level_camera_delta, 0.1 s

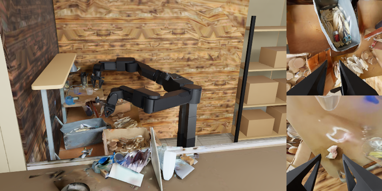R -402 680 2084, -9 97 -23, -95 -1 33, 55. L -245 701 1548, -36 93 13, -5 -16 99, 30. Base. Camera 864, 0 34 94, 100 0 0

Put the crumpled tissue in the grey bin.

R499502500500501500501 L517488483495505508501
